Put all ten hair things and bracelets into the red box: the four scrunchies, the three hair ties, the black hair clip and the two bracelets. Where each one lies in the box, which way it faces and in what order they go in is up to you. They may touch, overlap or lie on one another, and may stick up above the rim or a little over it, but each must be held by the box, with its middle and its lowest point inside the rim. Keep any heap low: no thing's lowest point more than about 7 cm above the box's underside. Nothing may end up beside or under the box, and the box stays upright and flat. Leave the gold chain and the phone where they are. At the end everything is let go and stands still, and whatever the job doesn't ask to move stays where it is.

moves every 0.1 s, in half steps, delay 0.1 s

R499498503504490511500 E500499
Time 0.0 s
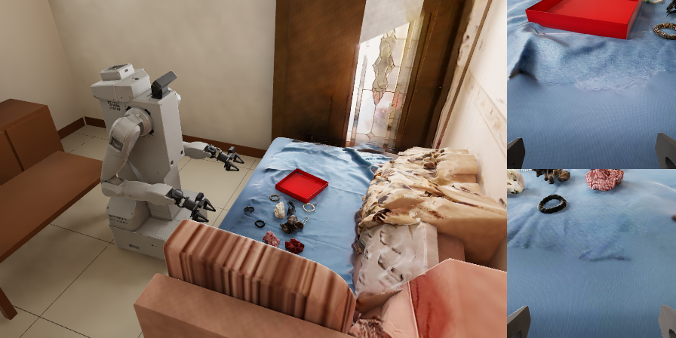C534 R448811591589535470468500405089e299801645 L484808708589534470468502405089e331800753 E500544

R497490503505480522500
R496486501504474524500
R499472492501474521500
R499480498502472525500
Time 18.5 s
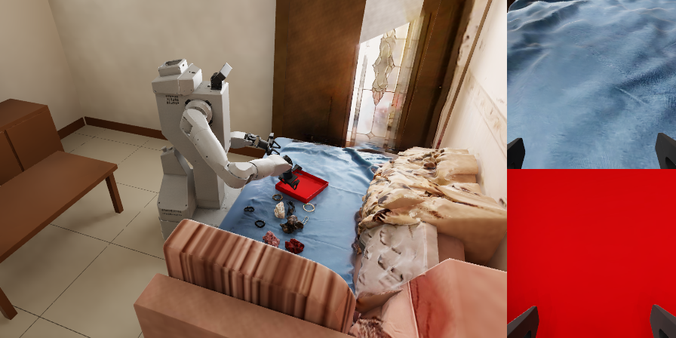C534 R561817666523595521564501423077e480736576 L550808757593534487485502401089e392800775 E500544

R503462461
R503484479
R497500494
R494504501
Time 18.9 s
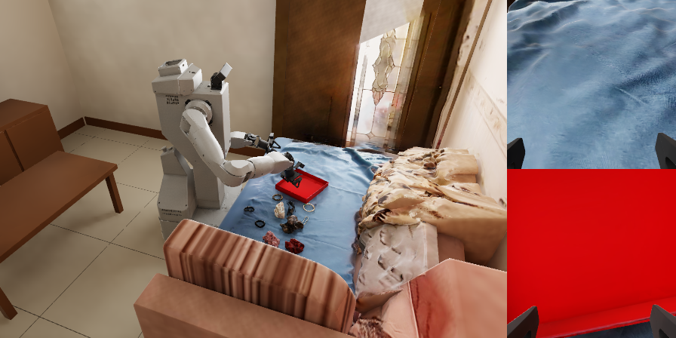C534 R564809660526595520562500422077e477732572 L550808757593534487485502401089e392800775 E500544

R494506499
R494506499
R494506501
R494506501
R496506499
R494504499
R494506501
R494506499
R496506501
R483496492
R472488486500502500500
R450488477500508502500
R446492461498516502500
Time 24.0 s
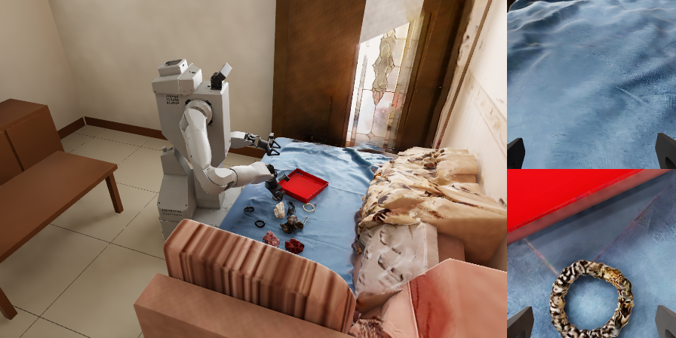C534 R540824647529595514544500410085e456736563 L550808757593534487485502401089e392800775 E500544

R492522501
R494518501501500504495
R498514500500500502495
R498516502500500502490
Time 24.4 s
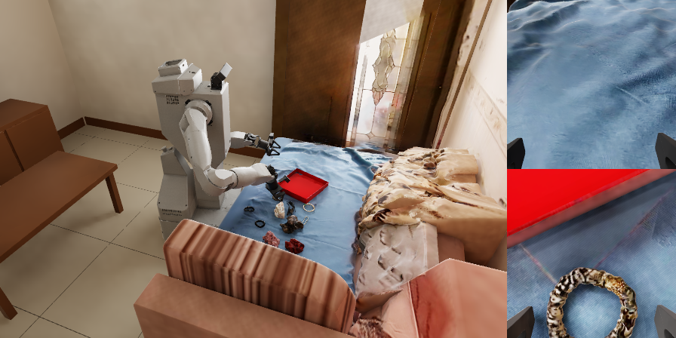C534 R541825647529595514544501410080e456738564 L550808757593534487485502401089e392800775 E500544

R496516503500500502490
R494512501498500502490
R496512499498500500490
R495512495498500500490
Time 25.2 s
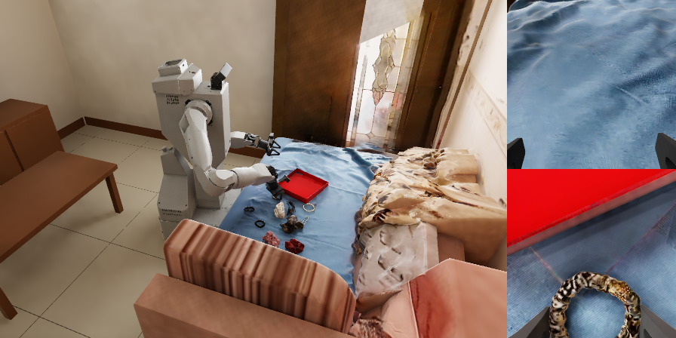C534 R540826650527595517545503411058e456739564 L550808757593534487485502401089e392800775 E500544

R498486488496500501490
R503468494498500498495
R502458498498500500495
R511452507500498500495
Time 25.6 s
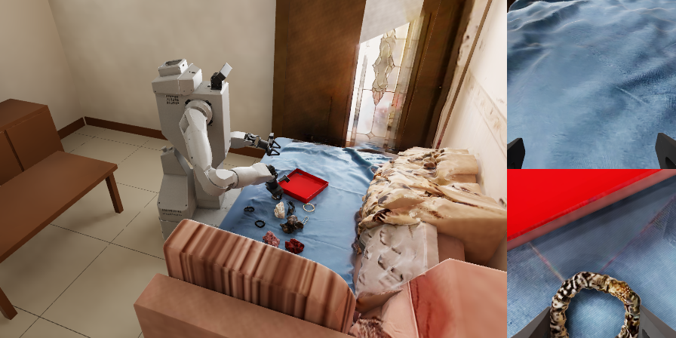C534 R539823649526595515544502410057e457738564 L550808757593534487485502401089e392800775 E500544

R520452511500496498505
R513474508
R503492504
hold
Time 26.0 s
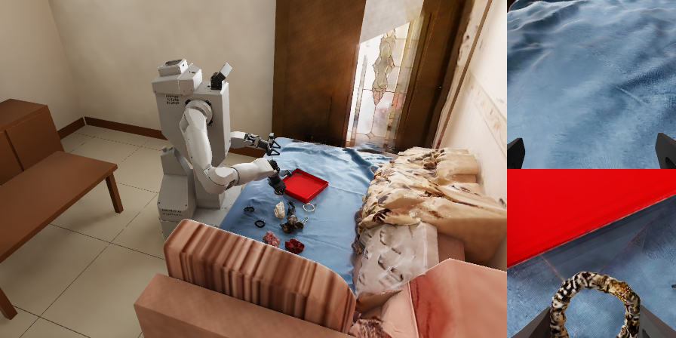C534 R543816650528595515545501411057e458736564 L550808757593534487485502401089e392800775 E500544

R494504499
R494504501
R496502501
R496502501
R496502501
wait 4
R511494509500498500500
R523486519500496500500
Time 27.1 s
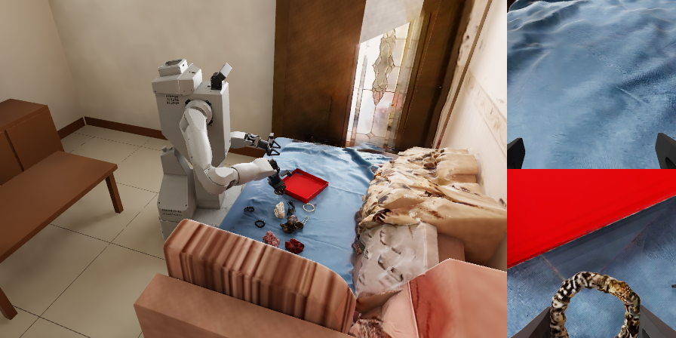C534 R542816650527595515546501411057e459736565 L550808757593534487485502401089e392800775 E500544

R541474535500492500500
R554466541500488498500
R563460544500488498500e568478527
R561460544500488498500e570472527
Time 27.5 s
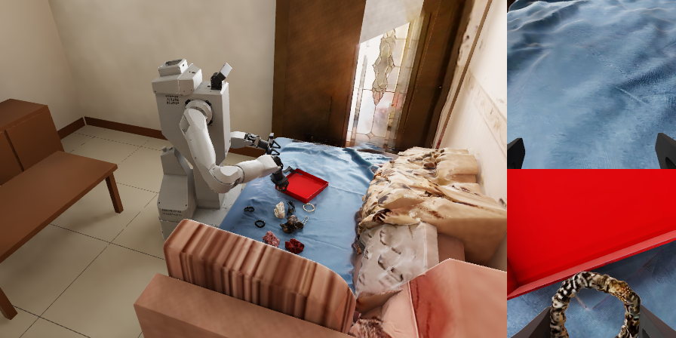C534 R550812657525595517552501414057e467736568 L550808757593534487485502401089e392800775 E500544

R560482542500488498500
R560504540499490496500
R544540528
R525564521
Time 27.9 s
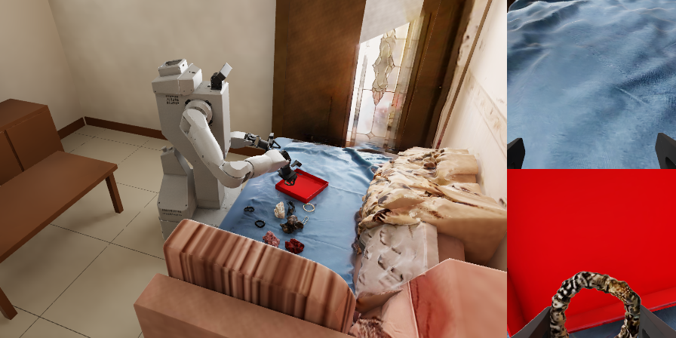C534 R561810664526595518557499418057e477735574 L550808757593534487485502401089e392800775 E500544

R512566512e521520523
R510556511
R513530508
R515516506
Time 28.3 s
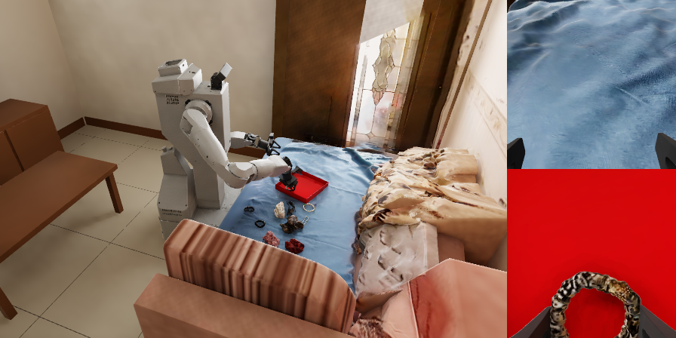C534 R562823666524595517557500418057e481738577 L550808757593534487485502401089e392800775 E500544

R508508503502500498520
R504506501502502500520
R502504498500502500514
R502502498
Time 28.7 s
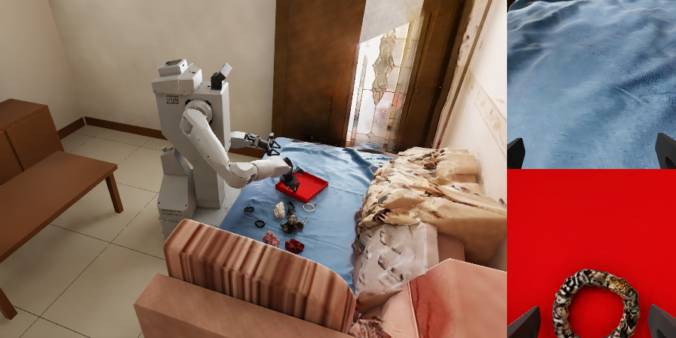C534 R562823667525595518557501418076e482739578 L550808757593534487485502401089e392800775 E500544

R500492498
R497482496
R497468490
R493458491
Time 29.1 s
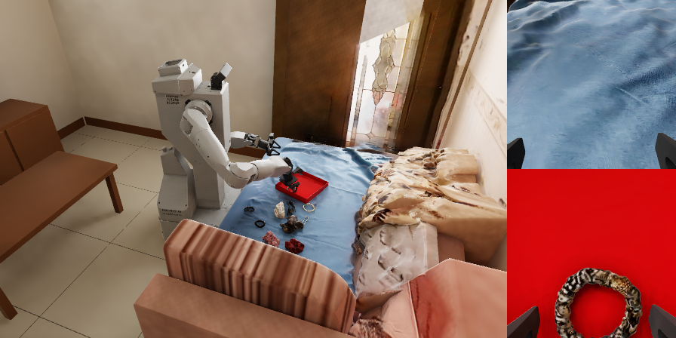C534 R561822667524595518557501418076e481738577 L550808757593534487485502401089e392800775 E500544

R498446468
R508436453500500498500
R511456462
R511480478
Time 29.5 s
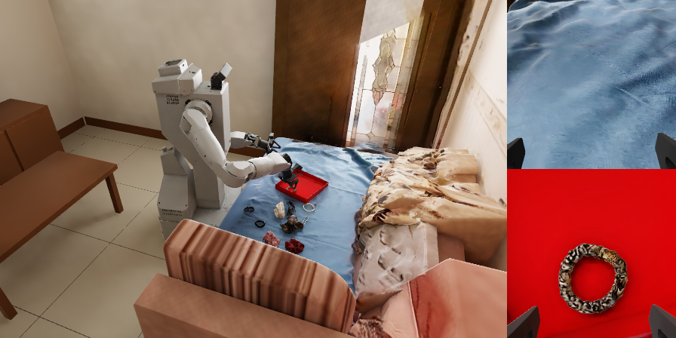C534 R561812661524595518557501418076e478735574 L550808757593534487485502401089e392800775 E500544

R503496494
hold
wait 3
R506492487500498500500
R513486474500496500500
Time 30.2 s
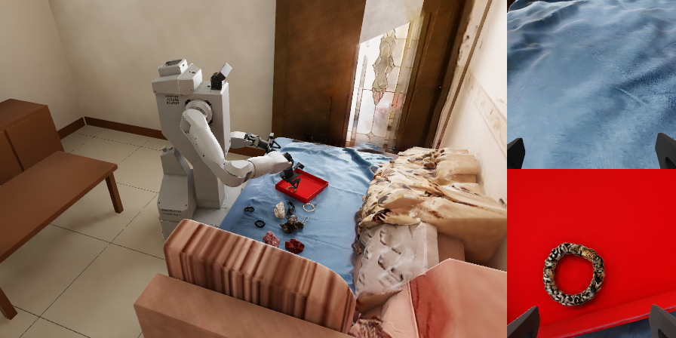C534 R562811660525595518558500418076e477732572 L550808757593534487485502401089e392800775 E500544

R522486455500492500500
R533484435500488498500
R542484422497488496505
R540484422497488496505
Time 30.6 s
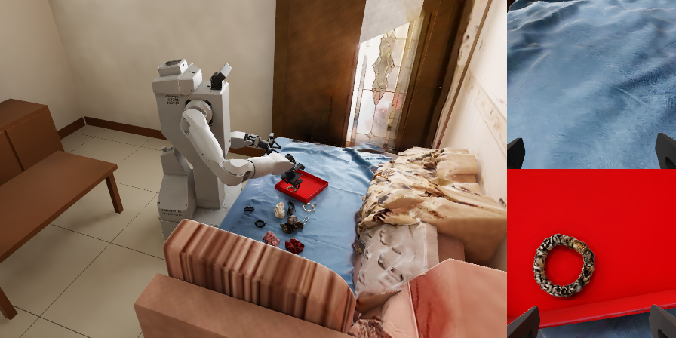C534 R565810652522595522566502425078e476729571 L550808757593534487485502401089e392800775 E500544

R539486430500486498506
R539484430500486498500
R543482429499486496505e489494493
R541482432499484496500e487506494
